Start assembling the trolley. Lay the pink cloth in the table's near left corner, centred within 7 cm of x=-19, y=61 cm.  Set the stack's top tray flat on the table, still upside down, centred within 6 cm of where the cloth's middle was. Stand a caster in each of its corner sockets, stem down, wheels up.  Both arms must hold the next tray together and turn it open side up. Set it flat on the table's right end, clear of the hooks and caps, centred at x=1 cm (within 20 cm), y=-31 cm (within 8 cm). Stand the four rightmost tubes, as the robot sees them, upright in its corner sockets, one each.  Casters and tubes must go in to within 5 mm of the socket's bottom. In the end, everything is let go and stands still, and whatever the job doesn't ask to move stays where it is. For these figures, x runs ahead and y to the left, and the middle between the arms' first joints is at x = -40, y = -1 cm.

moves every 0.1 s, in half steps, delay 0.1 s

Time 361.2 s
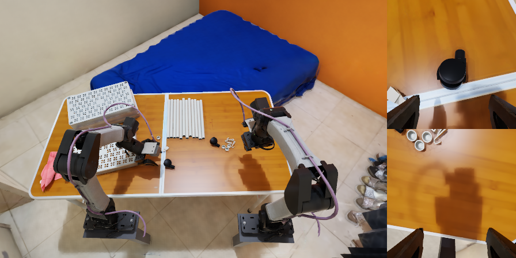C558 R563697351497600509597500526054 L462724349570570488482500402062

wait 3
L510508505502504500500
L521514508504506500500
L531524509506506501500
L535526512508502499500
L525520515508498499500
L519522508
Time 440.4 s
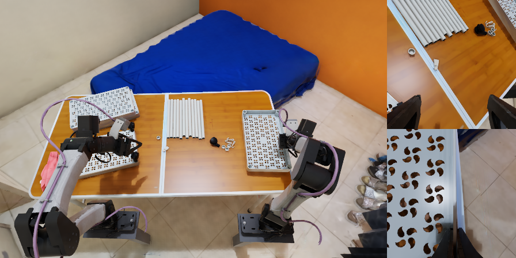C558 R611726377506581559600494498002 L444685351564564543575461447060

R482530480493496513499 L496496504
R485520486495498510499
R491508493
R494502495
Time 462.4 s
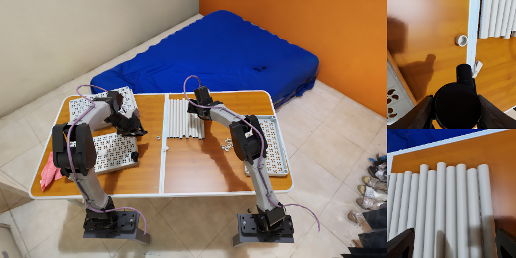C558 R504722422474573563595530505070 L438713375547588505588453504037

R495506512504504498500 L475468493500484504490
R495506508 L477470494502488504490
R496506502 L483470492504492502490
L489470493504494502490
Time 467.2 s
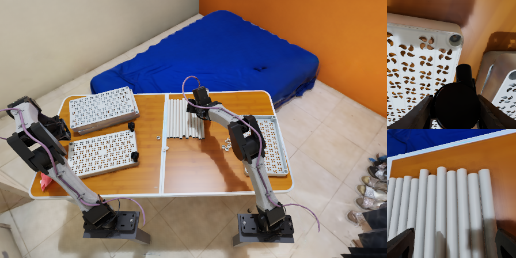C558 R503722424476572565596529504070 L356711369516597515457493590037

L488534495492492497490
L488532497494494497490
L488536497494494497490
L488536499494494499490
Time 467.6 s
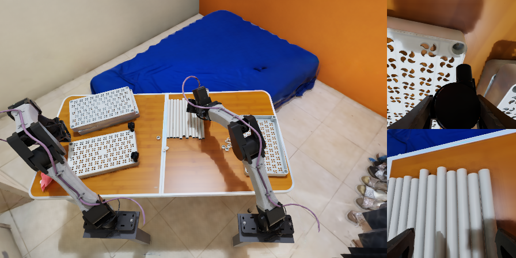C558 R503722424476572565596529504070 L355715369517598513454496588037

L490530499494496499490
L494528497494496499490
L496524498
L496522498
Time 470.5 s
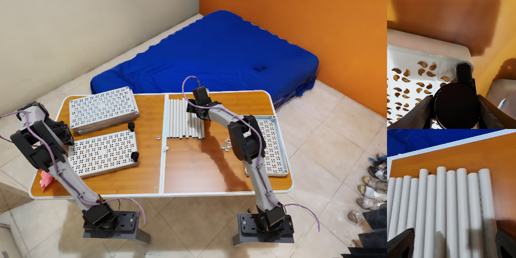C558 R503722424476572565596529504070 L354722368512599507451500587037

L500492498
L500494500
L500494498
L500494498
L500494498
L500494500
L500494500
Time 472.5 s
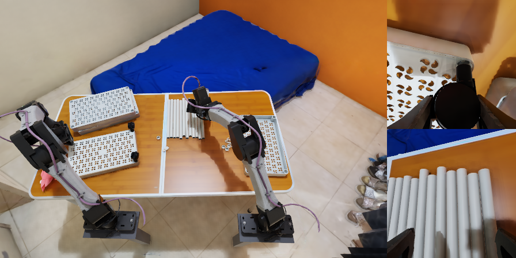C558 R503722424476572565596529504070 L354721368512599507451500587037

L502502504
L500502504
L500502504
L500502504
L500502504
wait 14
L502506500
L504510500
L504512500
L504516498
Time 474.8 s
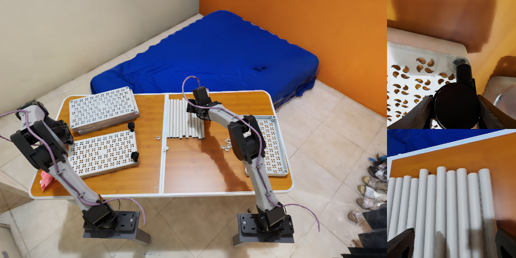C558 R503722424476572565596529504070 L354721369511599508451498587037

L507518495
L509520491
L513522489
L513522489
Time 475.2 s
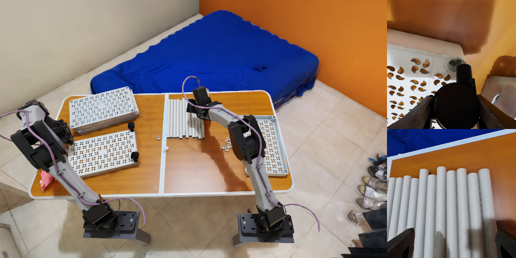C558 R503722424476572565596529504070 L354721370510599509451497587037

L515522489
L517522490
L517522490
L517522490494500495490
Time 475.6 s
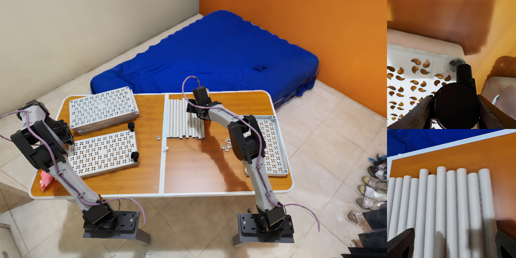C558 R503722424476572565596529504070 L354722370509599509451497587037

L517522488494500495490
L517522488494500495490
L517522488494500495490
L517522490494502495490
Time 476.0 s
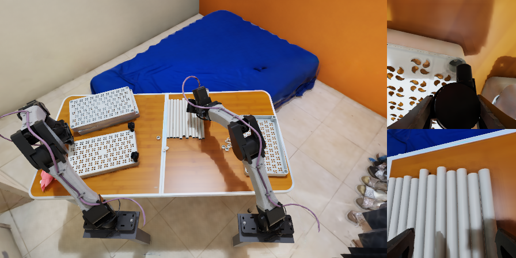C558 R503722424476572565596529504070 L354722370509599509451496587037

L517522488495502493490
L517522488495502493490
L511510493495502493490
L502498502495502493490
L502494502494502495490
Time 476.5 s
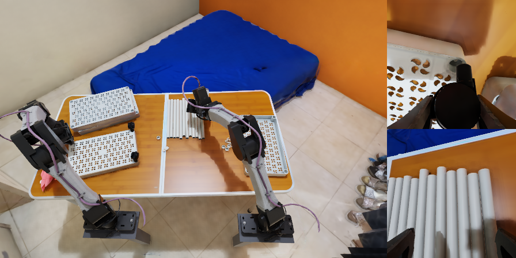C558 R503722424476572565596529504070 L354722370508599510451496587037

L502494502496502496490
L509500487494500495490
L510504481495500493490
L508506483496500496490
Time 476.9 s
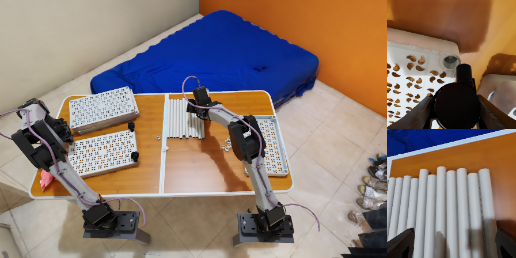C558 R503722424476572565596529504070 L354720371509599509451496587037

L508508483496500496490
L506506484
L501500490
L501500490
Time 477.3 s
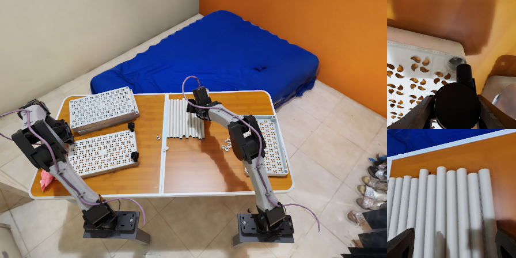C558 R503722424476572565596529504070 L354721370510599508451498587037

L501500490
L501500490
L503500490
L505500492
L505500492
L505500492
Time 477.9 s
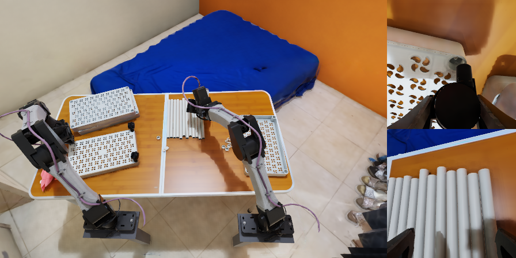C558 R503722424476572565596529504070 L355721370510599509451497587037

L505500492
L503500494
L503500494
L503500494
L503498492
L503494490
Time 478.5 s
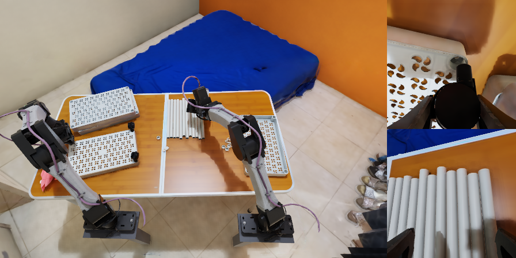C558 R503722424476572565596529504070 L355721370510599509451497587037

L501494492
L501494492
L498494496
L498494498
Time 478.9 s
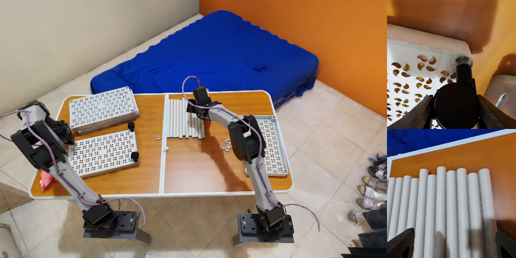C558 R503722424476572565596529504070 L355721369511599508451499587037

L498494500
L496494500
L496494500
L496496502
L496496502
L496496502
L496496502
L496496504
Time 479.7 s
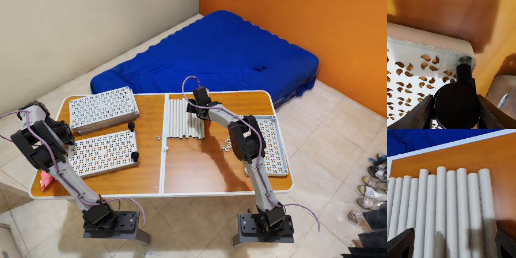C558 R503722424476572565596529504070 L356721368512599507451500587037

L495496506
L497496506
L497496506
L497496506
L497498506
L497500506
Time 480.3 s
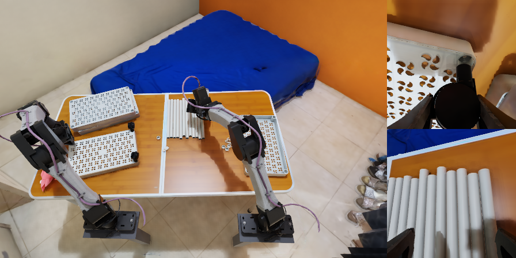C558 R503722424476572565596529504070 L356721368512599507451499587037

L498500504
L498500504
hold
hold
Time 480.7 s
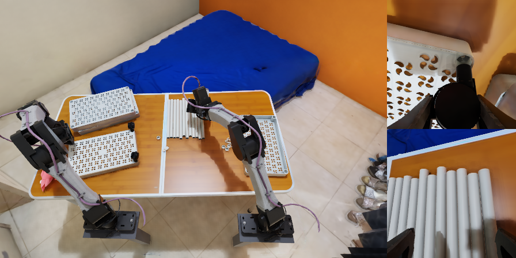C558 R503722424476572565596529504070 L355721368511599508451499587037

hold
L498502502
L496504502
L496504500
L496504500
L498504500
L498504500
L498504500
L498504500
L498504500
L498504500
L498504500
L500504500
hold
L500504500
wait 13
L500502500
L500506500
L500504500
L500504500
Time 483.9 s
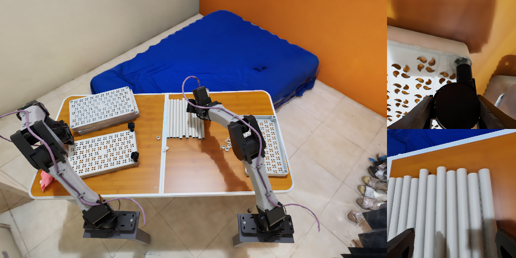C558 R503722424476572565596529504070 L355721369511599508451498587037

L500504498
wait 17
L502502500
L502504500
hold
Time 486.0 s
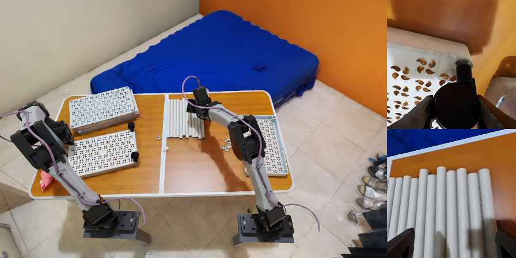C558 R503722424476572565596529504070 L355722369511599508451498587037

hold
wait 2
L502500500
L504502500
L506504499
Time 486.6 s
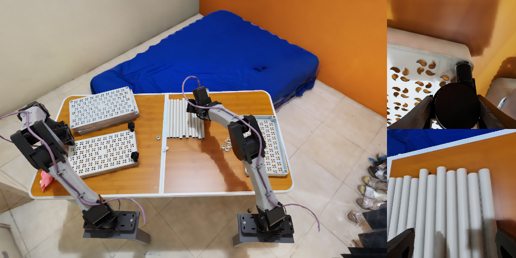C558 R503722424476572565596529504070 L355722369511599508451498587037

L506504501
L508502501
L510504501
L508504499
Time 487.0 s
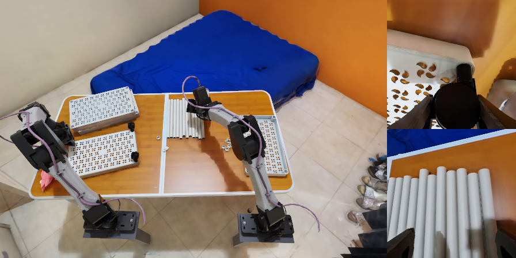C558 R503722424476572565596529504070 L355723368511599508451498587037

L506504499
L506504499
L508504499
L508504499
L508504499
L506504499
L508504499
L512506503498500498490
L517508506500502496490
L520508504505502486490
L522508502510504477490
L520506500515504467490
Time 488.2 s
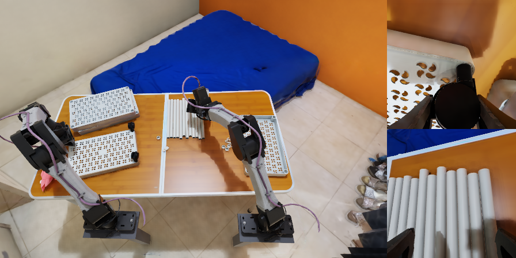C558 R503722424476572565596529504070 L355723368511599509451498587037

L522504500518504460490
L520504500519504456490
L518504498519506454490
L514506497516506459490
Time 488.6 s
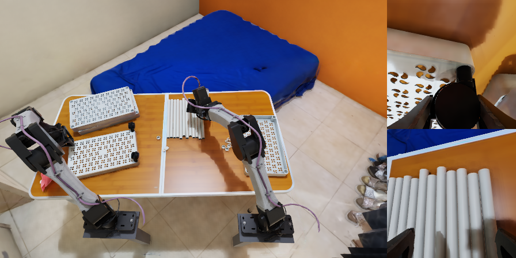C558 R503722424476572565596529504070 L354723368525595518451497587037

L512506497514504465490
L512502499511504471490
L508502499506502481490
L506506499501502486490
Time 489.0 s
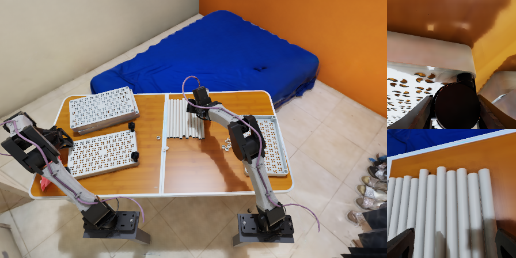C558 R503722424476572565596529504070 L353724367538589524451497587037

L504508500499502492490
L504510500499500494490
L504510500
L504510502
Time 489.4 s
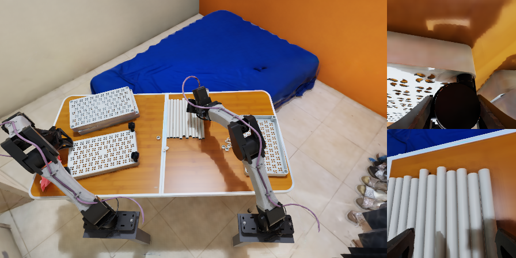C558 R503722424476572565596529504070 L353724367541588525451498587037

L506510501
L506510501
L504510500
L506510501
L504510500
L502510498
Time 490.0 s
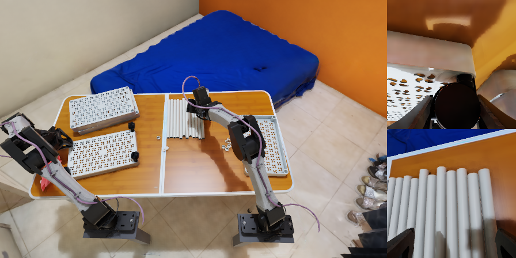C558 R503722424476572565596529504070 L353724367542587526450497587037

L502510498
R498500500 L504506498496502498525
R496500498502500502500 L504504496496502498525
R495502491 L505496494496502498523
R493504485502498500500 L503480492496502500500
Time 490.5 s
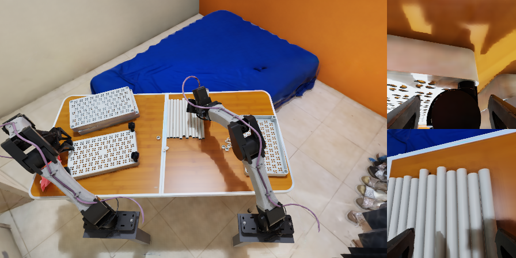C558 R503722424476572565596529504070 L353726367543587525450499587061

R494504483 L497458492
R491494485 L491444489
R487482493506496503500 L487442489
R486474497508498505500 L489446485
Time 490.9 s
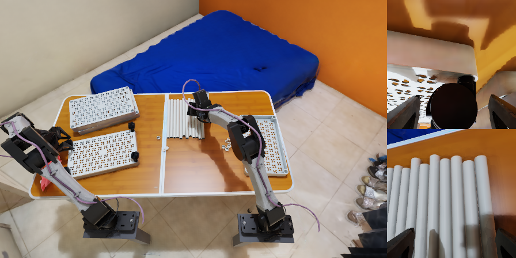C558 R504727421476574563596528503070 L353724367543587525451500587061

R488480501508498505500 L486450484
R488490501508498505500 L483454486500500500500
R488496499506498503500 L503446468
R488500499506498503500 L525438448
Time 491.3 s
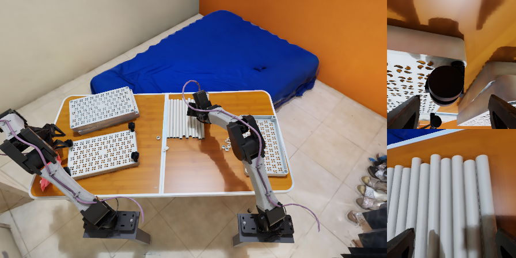C558 R504727422476573564596529504070 L350718367542587526451498587061

R490504497 L540428440
R490508495 L536408447
R491510493 L528406459505502511500
R490508495 L524420464503502508500
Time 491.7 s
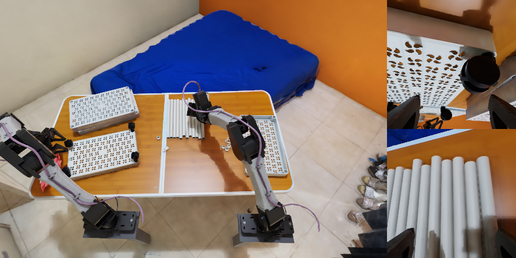C558 R503727422475572565596529504070 L354715360546586524451502587061

R490508495 L523438468
R493510493 L521448470
R493512493 L519452472
R493514491 L517450474
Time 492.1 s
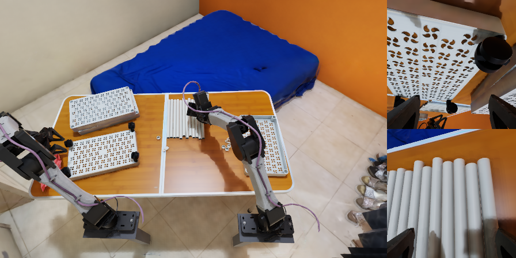C558 R503727422475571566595530505070 L357710356545586524452501587061

R493514493 L515448475501500506500
R493514493 L512450479501500506500
R493516493 L510456483501500506500
R493520491 L507460487
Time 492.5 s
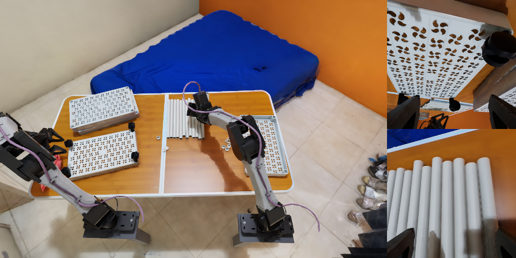C558 R503727422475571566595530505070 L358707354545586524451501587061

R493522491498498500500 L507462487
R493524489 L507462487
R493524491 L507462487
R493522491 L505466488
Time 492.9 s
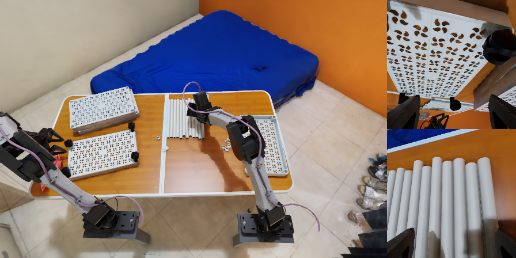C558 R503727422475570566595530505070 L359706354544586524452501587061

R493522491 L505478492
R493524489 L502494496
R493524491
R493522491 L500506500
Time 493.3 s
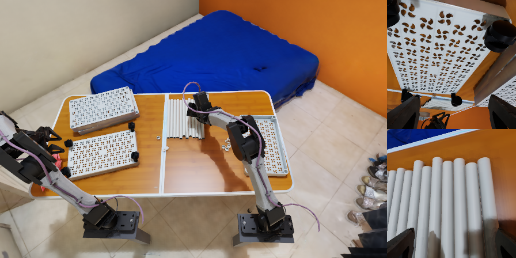C558 R503728422474570566595530505070 L359702352542587525451499587061

R495516493 L498506502
R496508496 L498504502
R500506496 L498504502
R502506496 L498504502
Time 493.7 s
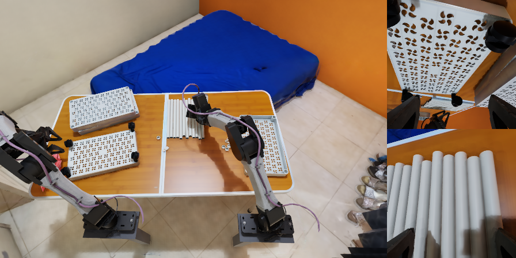C558 R502729421474571566595530505070 L360702352542587524452499587061

R502506496 L498504502
R502506496 L498504502
R502506496 L498504502
R502504496 L498504502
R502504496 L498504502
R502506496 L498504502
R502504496
R502506496
R502504496
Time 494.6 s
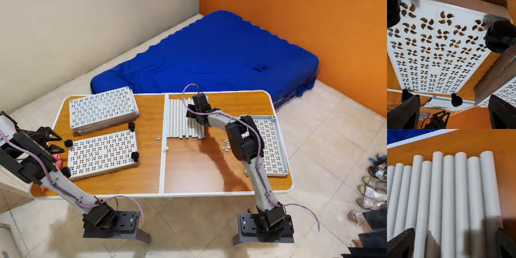C558 R502729422474570566595530506070 L360702352543587524452499587061

R502504496
R502504496
R502504496
R502504496
R502504496
R502504496
R502504498
R502504498
R504504498
R506504499
R512504499
R518504500
R522504500
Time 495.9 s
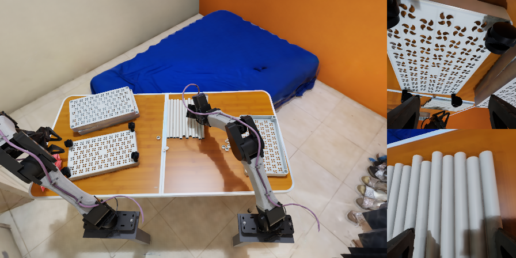C558 R502729422474570566595530505070 L359702352543587524452499587061

R526504499
R528504497
R533502495494498497500
R531494495
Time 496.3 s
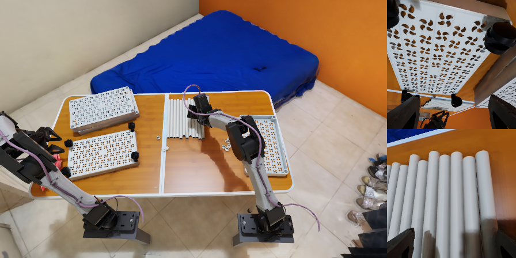C558 R504731421475571566596529505070 L359702352543587524452499587061

R524476500
R517446512506498503500
R523436512506500503500
R523426514508502503500
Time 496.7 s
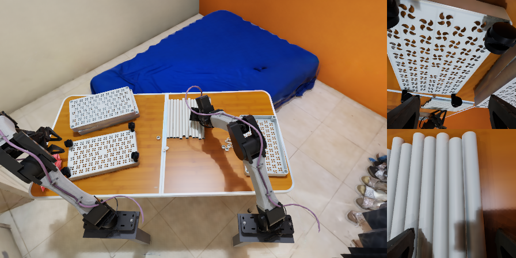C558 R507734418476575561596527505070 L359702352543587524452499587061

R520416520512502505500
R515404528515502508500
R510392535519502508500
R504392539523502510500
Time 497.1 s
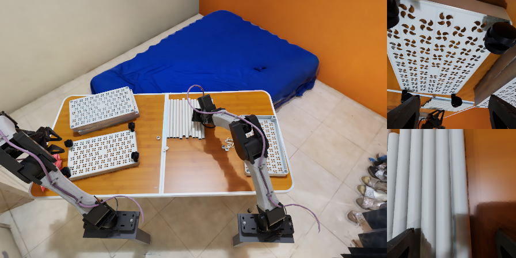C558 R510734416478579557597525503070 L359702352543587524452499587061

R500394542525500511500
R495396546527500511500
R495400546527500511500
R495400546527500511500
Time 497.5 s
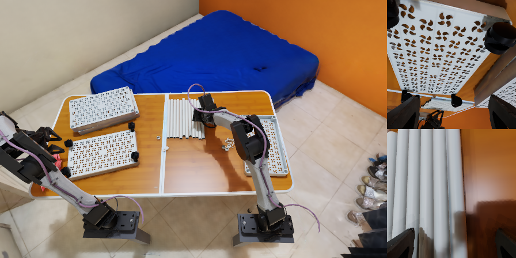C558 R511733415478580556597525503070 L359702352543587524452499587061

R495400548527500511500
R495406546527502511500
R492424539523502508500
R494458523516500506500
